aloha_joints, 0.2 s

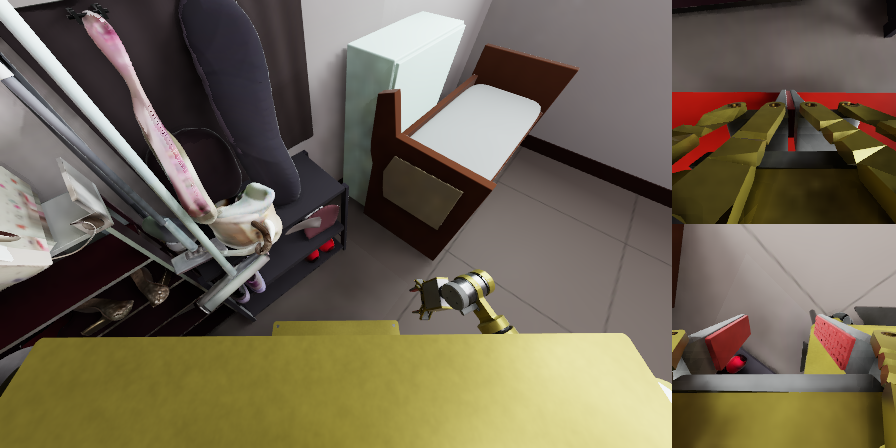R joints -111 93 -117 112 -6 -84 -65, 298 -298 -287, 13 16 -98, -99 3 -13, 70. L joints -52 -86 108 -57 -96 -29 48, 14 508 -535, 33 27 -91, 61 -79 -1, 0. Torso joints 11. Base. Camera 63 -2 597, 55 0 -83, -1 -100 0
[-0.899, -1.504, 1.890, -0.996, -1.682, -0.501, 0.837, 0.00, -1.934, 1.621, -2.048, 1.958, -0.111, -1.460, -1.137, 0.85, 0.011, 0.000, 0.000, 0.000]

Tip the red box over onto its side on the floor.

[-0.904, -1.495, 1.887, -1.001, -1.690, -0.497, 0.843, 0.00, -1.934, 1.621, -2.048, 1.958, -0.111, -1.460, -1.137, 0.86, 0.011, 0.000, 0.000, -0.002]
